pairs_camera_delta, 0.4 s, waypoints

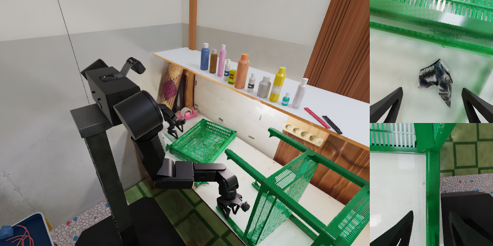R 210 423 890, 10 97 21, -83 20 -52, 49. L -40 82 1414, 46 83 32, -42 52 -74, 83. Camera 900, 0 -83 -56

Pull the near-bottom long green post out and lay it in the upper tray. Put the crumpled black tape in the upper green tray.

R: position x=+3 y=+22 z=-2 rotation rx=-0.1 ry=-0.1 rz=+0.8 grip=-1 | L: position x=+10 y=+16 z=-2 rotation rx=-0.6 ry=+0.2 rz=+0.0 grip=+1
